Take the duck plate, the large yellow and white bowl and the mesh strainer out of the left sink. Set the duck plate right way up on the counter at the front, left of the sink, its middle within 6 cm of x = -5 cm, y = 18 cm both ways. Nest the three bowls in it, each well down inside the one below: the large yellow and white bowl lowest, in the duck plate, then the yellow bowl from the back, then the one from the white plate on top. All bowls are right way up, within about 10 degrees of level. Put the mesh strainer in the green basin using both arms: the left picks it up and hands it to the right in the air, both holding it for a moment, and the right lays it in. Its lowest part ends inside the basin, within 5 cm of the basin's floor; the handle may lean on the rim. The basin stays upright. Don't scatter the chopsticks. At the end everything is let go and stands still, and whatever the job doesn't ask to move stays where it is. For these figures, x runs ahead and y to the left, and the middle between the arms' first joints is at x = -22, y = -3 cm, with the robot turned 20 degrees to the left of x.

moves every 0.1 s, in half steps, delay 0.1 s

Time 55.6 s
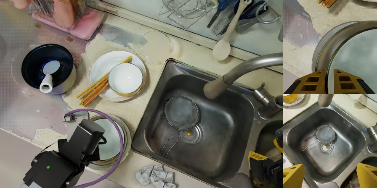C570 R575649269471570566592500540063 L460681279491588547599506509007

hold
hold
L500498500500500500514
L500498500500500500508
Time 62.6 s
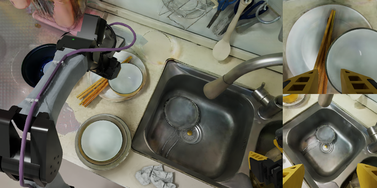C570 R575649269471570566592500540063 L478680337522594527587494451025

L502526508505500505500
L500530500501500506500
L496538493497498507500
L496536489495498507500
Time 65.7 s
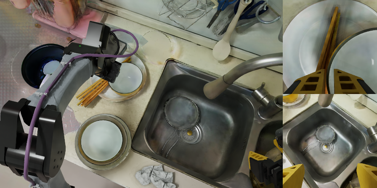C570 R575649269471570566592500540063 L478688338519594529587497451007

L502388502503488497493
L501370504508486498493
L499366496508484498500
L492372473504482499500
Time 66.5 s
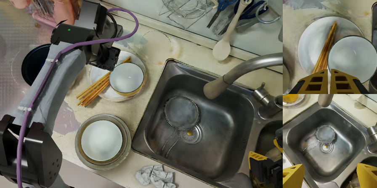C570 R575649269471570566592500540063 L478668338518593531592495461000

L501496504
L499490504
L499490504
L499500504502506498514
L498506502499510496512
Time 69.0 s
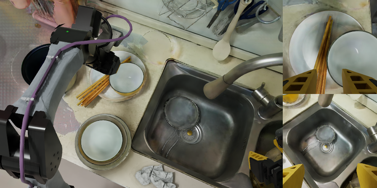C570 R575649269471570566592500540063 L478675337526593525586488451029

L506536511
L509524512
L510518510
L510522506
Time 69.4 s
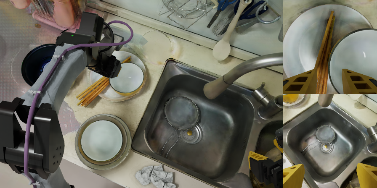C570 R575649269471570566592500540063 L478682338526594523587488451029

L509524502
L509522502
L507514505
L507514503
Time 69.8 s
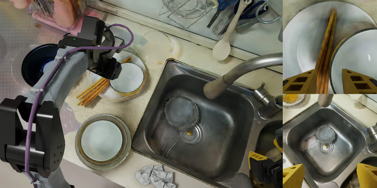C570 R575649269471570566592500540063 L478686338526594524587488451029

L508516500
L508516498
L508510498
L508504500
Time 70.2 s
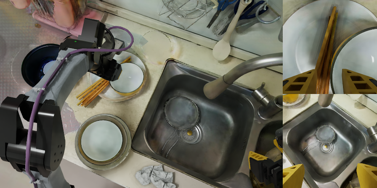C570 R575649269471570566592500540063 L478688338526593524586488451029

L508502500
L508502500
L508502498
L508502498
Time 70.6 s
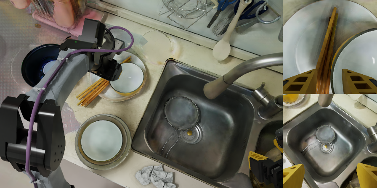C570 R575649269471570566592500540063 L478688339526593525586488451029

L504502499
L502502500
L498500500
hold
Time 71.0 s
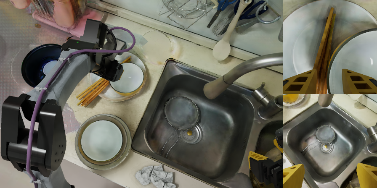C570 R575649269471570566592500540063 L479689338527593524586488451029

hold
L498498500500500502470
L498498500500500502470
L498498500500500502489
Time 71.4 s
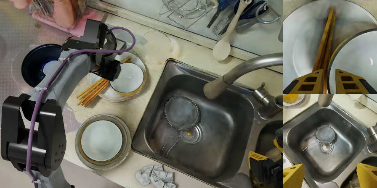C570 R575649269471570566592500540063 L479689338527593524586488451009

L498498500500500502493
L498498500500500502493
L498500500500500502493
L498488500
L498476500
L498456500
L498438500500496502493
L500412502502492500493
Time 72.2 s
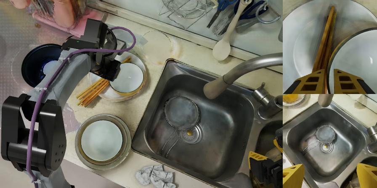C570 R575649269471570566592500540063 L478688338525594523587489452007

L502394502504490499493
L503382495503486497493
L499374488503486497493
L494374473505482497493
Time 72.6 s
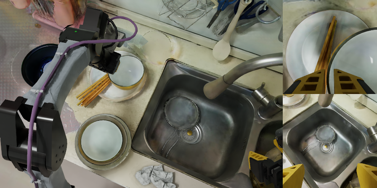C570 R575649269471570566592500540063 L479678340522595524589491455007

L489372459505482497493
L484380436508480498493
L480388425510480498493
L475410413510480498493
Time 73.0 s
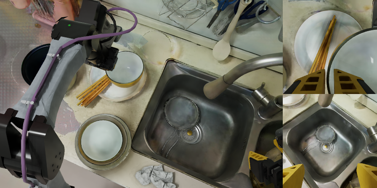C570 R575649269471570566592500540063 L477667335519595526593492463007

L471438402507480496493
L468464400503482497493
L469472404504482499493
L472470410508484498493
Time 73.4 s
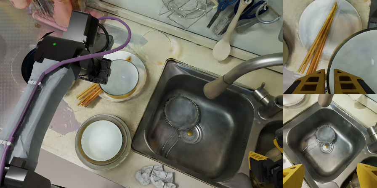C570 R575649269471570566592500540063 L473661322515595528595493471007

L473468412510484498493
L473468412510484498493
L471472414510484498493
L471476412510484498493
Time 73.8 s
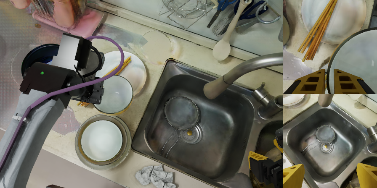C570 R575649269471570566592500540063 L469660308512594531597494478007

L470480410508482498493
L470482408508482498493
L470482410506482499493
L471492414506484499493
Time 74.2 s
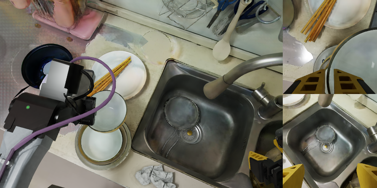C570 R575649269471570566592500540063 L464659295510594534599495485007

L474500426504486499493
L478504437504488499493
L485500460504490499493
L490504473504492499493
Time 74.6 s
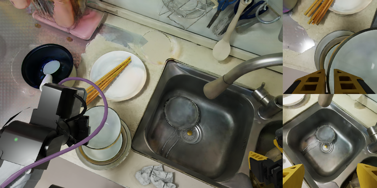C570 R575649269471570566592500540063 L461660284508594534599496490007

L492508481506494499493
L492512483505496497493
L495508487509496496493
L497502495511496496493
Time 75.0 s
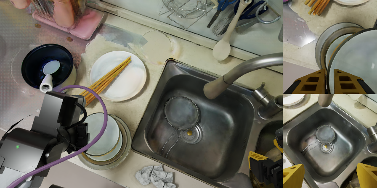C570 R575649269471570566592500540063 L460664280506595532600497492007

L500494500513496495493
L502494508513496495493
L503496512515498495493
L503498512515498495493
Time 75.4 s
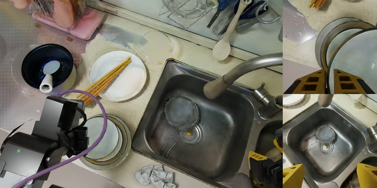C570 R575649269471570566592500540063 L459666279505595530600497493007

L503494512515498495493
L503486514515498495493
L503482514515498495493
L503482514515498495493
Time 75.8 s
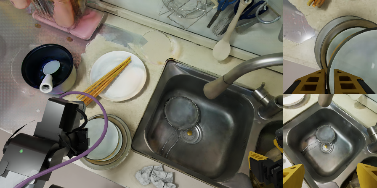C570 R575649269471570566592500540063 L459668278505595530600497493007

L503482512515498495493
L503482514515498495493
L503484512513498495493
L502490508508498498493
